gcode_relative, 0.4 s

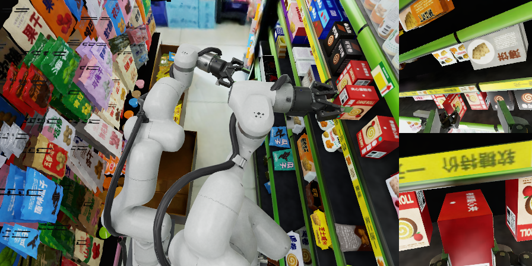R 288 -434 66, -6 -100 0, 100 -6 0, 45. L 598 -192 -162, -50 -87 -1, 84 -48 26, 72. Camera -170 -12 615, 52 1 -85, 4 -100 1

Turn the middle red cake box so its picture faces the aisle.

T1 G91 G1 X3.0 Y47.6 Z1.7 A0.0 B0.0 C0.0 S4.4
T2 G91 G1 X-0.1 Y0.3 Z0.0 A-11.7 B-19.6 C1.7 S71.8
